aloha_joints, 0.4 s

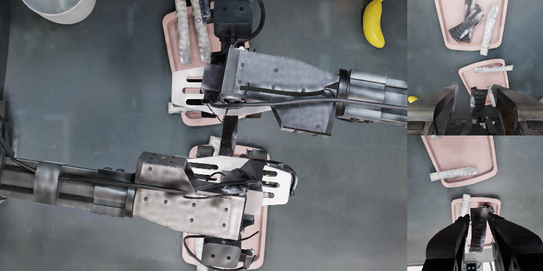R joints -9 18 -15 0 87 81, 69 -28 181, 0 -1 -100, -1 -100 1, 21. L joints -7 29 -28 16 90 86, -3 -27 168, 27 -1 -96, 8 100 1, 46. Camera -8 -11 854, 5 3 -100, 2 -100 -3
[-0.120, 0.512, -0.491, 0.283, 1.571, 1.508, 0.73, -0.154, 0.310, -0.258, -0.007, 1.514, 1.416, 0.34]

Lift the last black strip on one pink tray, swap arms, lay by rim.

[-0.097, 0.490, -0.465, 0.286, 1.553, 1.532, 0.73, -0.154, 0.310, -0.257, -0.008, 1.514, 1.417, 0.23]
